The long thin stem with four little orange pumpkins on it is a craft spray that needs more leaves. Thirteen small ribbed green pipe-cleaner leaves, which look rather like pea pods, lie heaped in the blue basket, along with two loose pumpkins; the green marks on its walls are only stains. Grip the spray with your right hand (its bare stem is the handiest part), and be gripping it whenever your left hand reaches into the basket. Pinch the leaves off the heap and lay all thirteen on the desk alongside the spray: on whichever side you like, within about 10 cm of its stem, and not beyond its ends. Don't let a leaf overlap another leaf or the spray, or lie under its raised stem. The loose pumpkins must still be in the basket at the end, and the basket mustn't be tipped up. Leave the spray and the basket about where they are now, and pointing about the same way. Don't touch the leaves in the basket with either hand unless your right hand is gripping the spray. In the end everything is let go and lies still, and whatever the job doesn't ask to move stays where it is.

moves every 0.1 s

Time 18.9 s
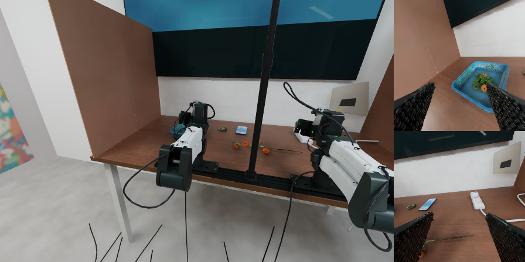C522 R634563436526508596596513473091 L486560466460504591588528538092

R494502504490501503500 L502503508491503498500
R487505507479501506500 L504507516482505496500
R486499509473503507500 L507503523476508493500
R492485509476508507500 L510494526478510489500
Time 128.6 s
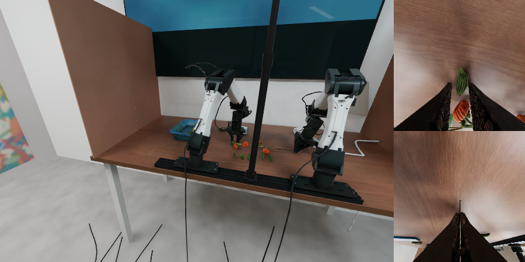C522 R636608446469595503485498401001 L557608474497600498600503498031

L501472503501499499500
L502457504
L495441510502488497500
L488428515502478497500
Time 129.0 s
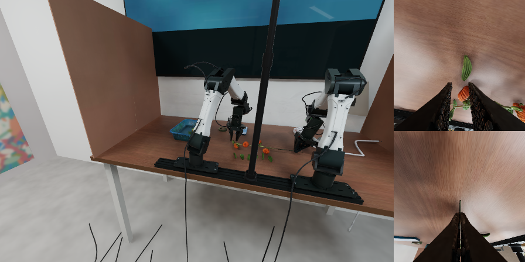C522 R636608446469595503485498401001 L554599472492599492600509502031

L470437523503470497495
L452454530503465497495
L437473529500463499500
L433482526499464500500
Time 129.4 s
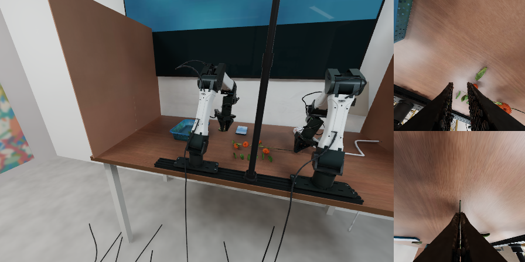C522 R636608446469595503485498401001 L537588480492599487592512536027

L434485526500465500500
L434485525501466501500
L434487526501466502500
L432490525499467504500
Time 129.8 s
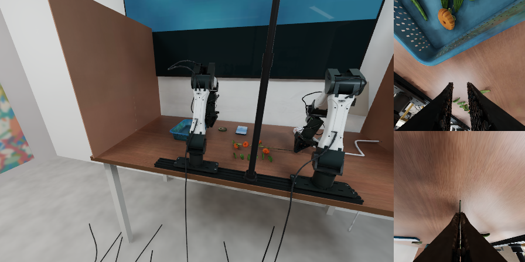C522 R636608446469595503485498401001 L514585488496599483572514568027

L430495525498467506500
L428498524497467507500
L430504521497468508500
L433510518498469509500
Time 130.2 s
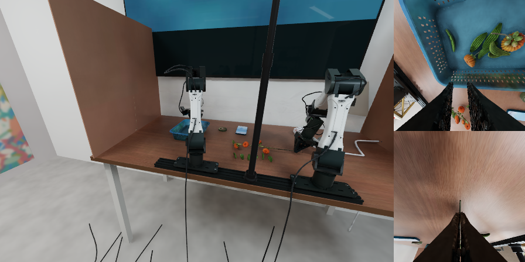C522 R636608446469595503485498401001 L492587496497598478543521588027

L448523508498475508500
L460531501498481507500
L475531496499489505500
L484532487497494503500
